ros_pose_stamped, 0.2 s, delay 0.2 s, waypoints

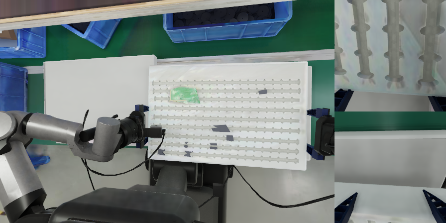R 232 -509 160, 14 23 -96, -99 2 -14, 102. L 246 67 160, 12 -18 -98, -99 2 -13, 102. Camera 300 -198 995, -1 22 -98, 0 -98 -22
right_pose: {position: {x: 0.2323, y: -0.5086, z: 0.1597}, orientation: {x: -0.698, y: 0.703, z: 0.032, w: 0.131}}
right_gripper: {position: 0.1022}
left_pose: {position: {x: 0.2464, y: 0.0666, z: 0.1603}, orientation: {x: 0.691, y: -0.715, z: 0.107, w: 0.017}}
left_gripper: {position: 0.1022}

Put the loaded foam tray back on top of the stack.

right_pose: {position: {x: 0.2380, y: -0.4805, z: 0.1608}, orientation: {x: -0.701, y: 0.698, z: 0.044, w: 0.139}}
left_pose: {position: {x: 0.2497, y: 0.0624, z: 0.1653}, orientation: {x: 0.686, y: -0.717, z: 0.122, w: 0.035}}
